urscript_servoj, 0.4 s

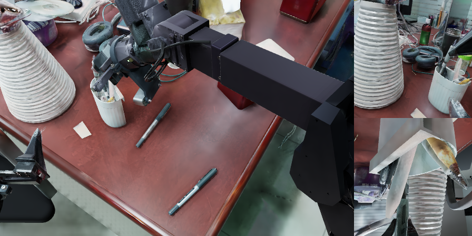R joints 43 129 118 -30 -18 166, 405 162 155, 28 73 -62, -92 38 3, 9. L joints -2 2 2 1 3 -5, 241 280 153, 100 -8 -3, -7 -99 11, 88. Camera -23 -6 597, 57 2 -82, 3 -100 0
servoj([0.7558, 2.2545, 2.0579, -0.5224, -0.3173, 2.8956]) # right
rq_move(229) # right
servoj([-0.0312, 0.0419, 0.0277, 0.0136, 0.0523, -0.0905]) # left
rq_move(0) # left

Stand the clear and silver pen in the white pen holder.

servoj([0.7628, 2.3020, 2.1117, -0.5752, -0.2884, 2.8865]) # right
rq_move(255) # right
